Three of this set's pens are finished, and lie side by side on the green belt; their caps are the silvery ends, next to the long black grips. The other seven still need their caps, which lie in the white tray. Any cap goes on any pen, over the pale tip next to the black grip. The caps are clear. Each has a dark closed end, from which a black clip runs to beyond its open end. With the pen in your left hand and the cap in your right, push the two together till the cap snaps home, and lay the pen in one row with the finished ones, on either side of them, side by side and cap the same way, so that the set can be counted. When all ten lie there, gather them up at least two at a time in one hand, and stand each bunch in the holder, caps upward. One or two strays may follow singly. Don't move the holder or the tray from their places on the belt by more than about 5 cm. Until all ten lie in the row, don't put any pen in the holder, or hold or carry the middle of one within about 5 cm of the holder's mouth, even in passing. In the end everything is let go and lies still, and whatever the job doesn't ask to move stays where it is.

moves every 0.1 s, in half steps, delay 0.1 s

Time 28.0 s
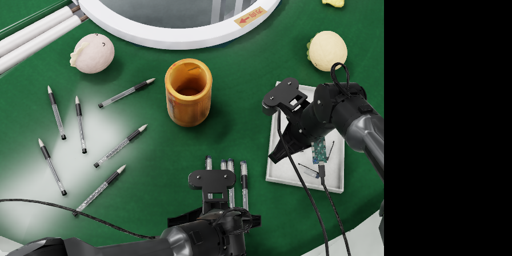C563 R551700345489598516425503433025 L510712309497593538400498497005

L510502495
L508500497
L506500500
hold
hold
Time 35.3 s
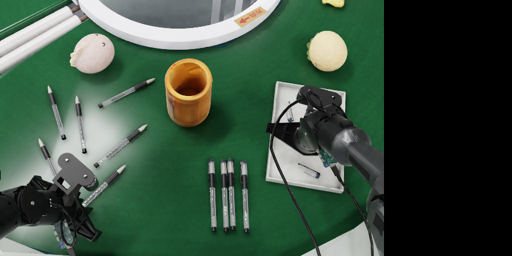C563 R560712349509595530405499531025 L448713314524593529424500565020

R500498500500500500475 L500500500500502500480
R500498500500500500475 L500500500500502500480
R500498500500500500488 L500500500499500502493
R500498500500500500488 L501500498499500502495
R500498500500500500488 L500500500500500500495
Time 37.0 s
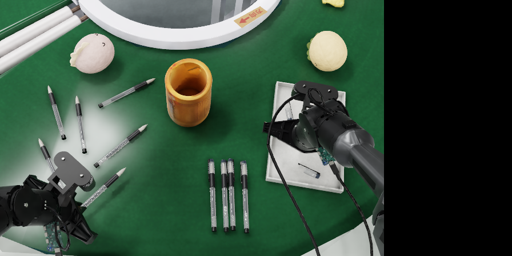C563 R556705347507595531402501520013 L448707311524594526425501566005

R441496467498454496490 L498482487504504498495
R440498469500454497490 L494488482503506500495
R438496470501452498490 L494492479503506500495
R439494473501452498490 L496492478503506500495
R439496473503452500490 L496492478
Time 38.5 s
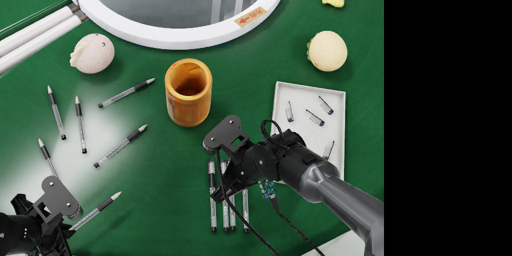C563 R521702329479595523432503427013 L445702299527593525432500574005

R437496472496454505490 L497498476
R437498472495454503490 L497498476498506499495
R438500470495454503490 L497498476
R437500469493454502490 L497498476498506499495
R438500467492454503490 L497498476
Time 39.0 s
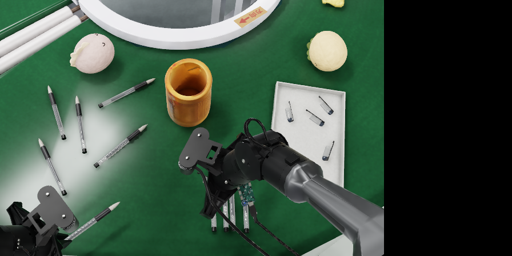C563 R509701323472595514460502408013 L444701294528593524435500576005

R437500466492454503490 L497498476498506499495
R438498465492454503490 L498498475
R438498465493454502490 L498498475498506499495
R436496463493454502490 L497500473
R438496462493454502490 L497500473497506500495
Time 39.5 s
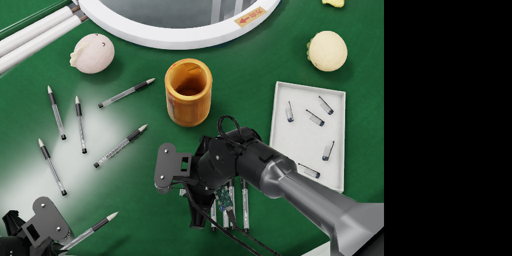C563 R498700318470595503493501400013 L443700290529593524438499578005

R439496460493454502490 L497500473497506500495
R440496459493454502490 L495500475497506500495
R440496459495454503490 L495500475497506500495
R442494457495456503490 L497500476497506500495
R457494468493470505490 L499502483
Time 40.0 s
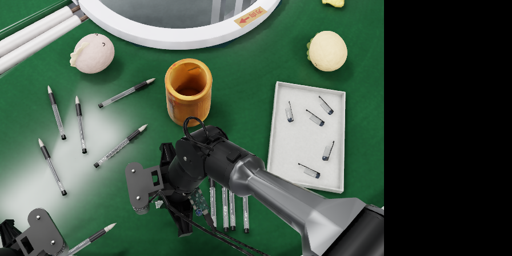C563 R487700313471596494526502403013 L442699285530593523441499581005

R462494470492474503490 L499504483
R465494470493476502490 L499504486496504499495
R473492474493482502490 L499504486
R477492475492486503490 L499504489
R480494477493486502490 L504502490
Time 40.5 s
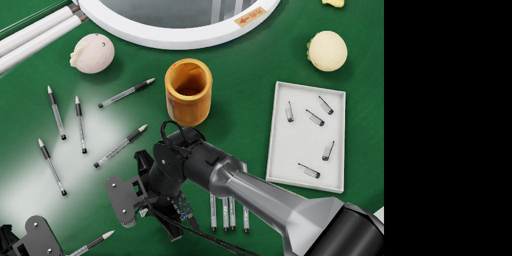C563 R480700309472596489543502410013 L442699283530593523443498582005

R479494479493490502490 L510502495
R478494476492494503490 L514504499
R484494478492498503490 L511504502
R486494480493498502490 L512502508
R482494479492500503490 L515502510
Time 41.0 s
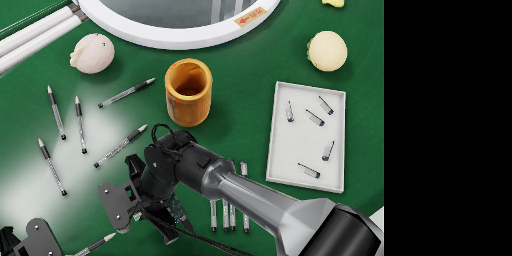C563 R478700308473595488547502412013 L443698282531592523444498583005

R485494481492500503490 L514502512
R486492483493502502490 L512502513
R486492483493502502490 L512500513
R488492484492502503490 L509498514
R491494486492502503490 L508498512
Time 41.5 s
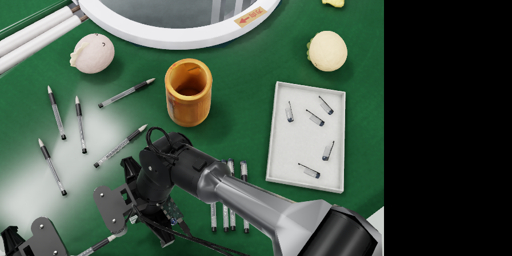C563 R476700306473595488548503412013 L444699282531593522444499583005

R492494488493502502490 L506498511
R492492488493502502490 L506498511
R492492488492502503490 L506498511
R494492489492502503490 L505498510
R495494488493502502490 L503498505
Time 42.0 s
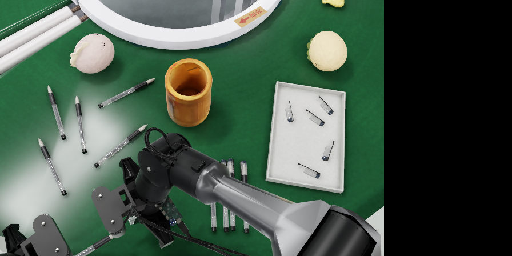C563 R475700306473595487548502412013 L445699283531593522443499582005

R495496490 L503498503
R497498495
hold
hold
hold
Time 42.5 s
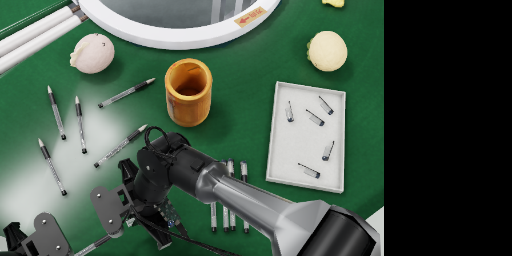C563 R475699305472595485548501412013 L445698284531593522443499582005

hold
R498500499 L503502503
R497498497 L505502504
R495498496 L506502505
R494498495 L506500505
R495498496 L505500504
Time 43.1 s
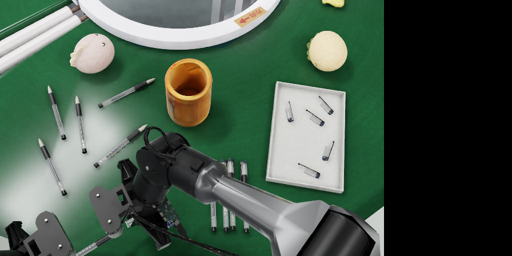C563 R474699305472595485547500412013 L446699285531593522443499582005

R497500497 L504500501
hold
R497500500 L502500501
hold
hold
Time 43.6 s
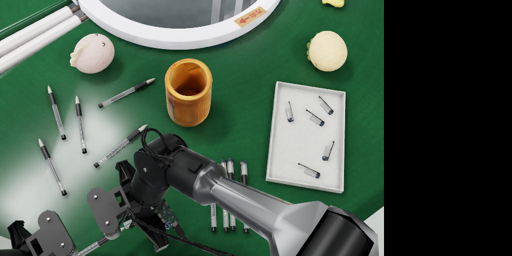C563 R474699304472595485547500412013 L446699285531593522443500582005

L502500501
R498500499
R497500497 L505500504
R493500496 L506500505
R491500495500494500490 L508500507
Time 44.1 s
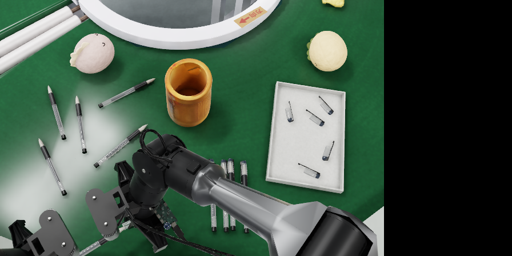C563 R473699303472595485547500412013 L447699285531592522443500582005

R490500496500488500490 L509500508
R490500496502484501490 L509500508
R488500495502484501490 L509500508
R490498496502488501490 L508498507
R488496495502494501490 L508498507
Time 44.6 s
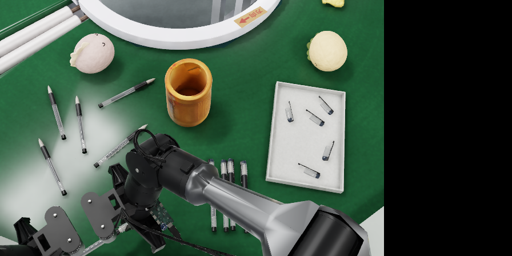C563 R472699303474595482553499415013 L449699286531593521442501582005

R489496498 L506496508
R493498499 L503496505
R490496499 L503496505
R492494501 L503496505
R492494501 L503494505
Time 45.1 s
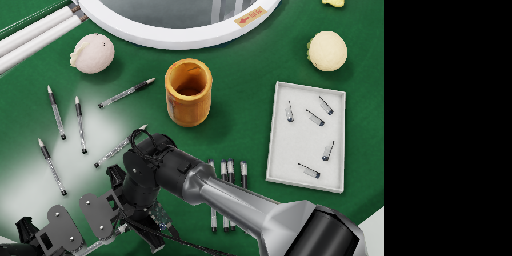C563 R471700302475595482554498416013 L449699286530593521442501582005

R493496499 L502496504
R494496498 L502496504
R494496498 L502496504
R494496498 L502496504
R494496498 L503496503
R494498498 L503498503
R496498499
R496496499
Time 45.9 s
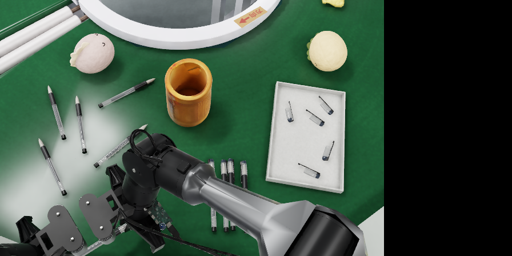C563 R471699302475595482554499416013 L449699287530593521443500582005

R496498499
R496498499
R496498499
R496498499
R496498499
R496498499
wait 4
R502498501502500501514 L497498500
R505498504502500501514 L496498499
R515490510500500500511 L496500499
R543486524 L489508488
R577490543499508492500 L496512486490494502495
R601496551499514489500 L506514490487486499495
